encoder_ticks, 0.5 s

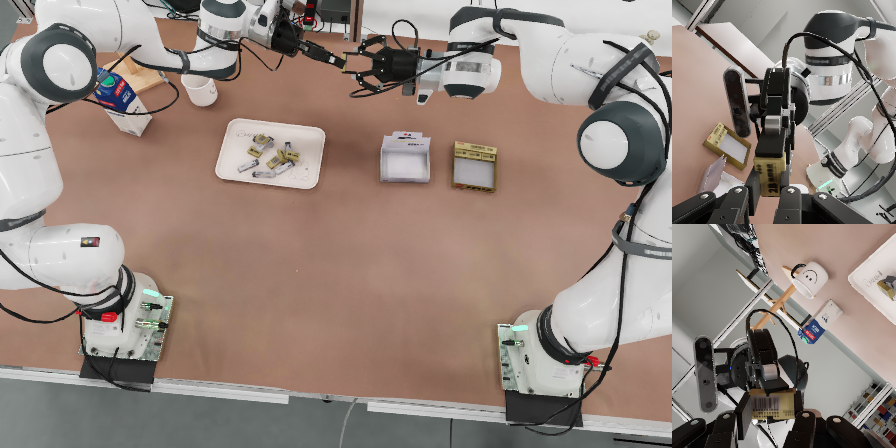R joints 14 28 19 -104 107 126 -1, 574 18 304, 9 99 -12, -72 -2 -69, 39. L joints 11 46 -44 -89 -59 117 75, 575 36 302, -30 -94 -15, -70 11 71, 20. Camera -210 -8 1085, 41 2 -91, 9 -100 2
2205,2371,2260,861,3266,3485,2032,39,2174,2575,1553,1030,1371,3375,2896,20

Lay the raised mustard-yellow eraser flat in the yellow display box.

2205,2371,2259,861,3260,3479,2032,0,2173,2574,1553,1028,1370,3376,2898,35
